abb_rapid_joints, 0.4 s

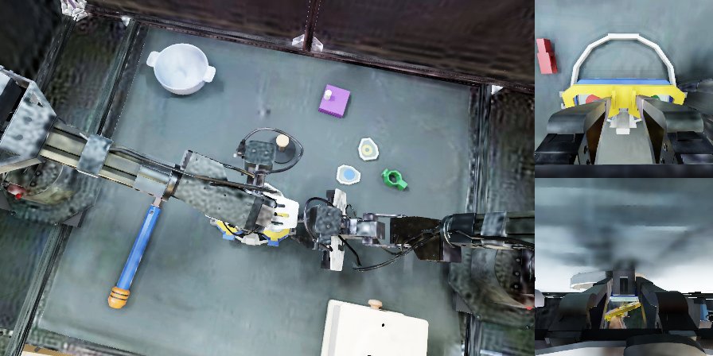R joints -4 14 53 -11 -33 5, -2 -57 21, -6 81 -59, -100 -8 0, 26. L joints -3 22 2 11 67 -104, 3 34 71, 18 1 -98, 8 -100 0, 25. Camera -101 -10 727, 26 5 -96, 21 -98 1
T_ROB_R: MoveAbsJ [-3.6,13.9,53.4,-11.4,-32.9,4.9], vmax, fine, tool0;
T_ROB_R: g_MoveTo 25.9;
T_ROB_L: MoveAbsJ [-2.9,21.7,2.4,10.5,67.4,-103.6], vmax, fine, tool0;
T_ROB_L: g_MoveTo 24.6;

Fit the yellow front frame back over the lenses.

T_ROB_R: MoveAbsJ [-3.7,13.9,53.4,-11.3,-32.9,4.9], vmax, fine, tool0;
T_ROB_R: g_MoveTo 0.0;
T_ROB_L: MoveAbsJ [-3.0,21.8,2.7,10.5,67.0,-104.1], vmax, fine, tool0;
T_ROB_L: g_MoveTo 0.0;
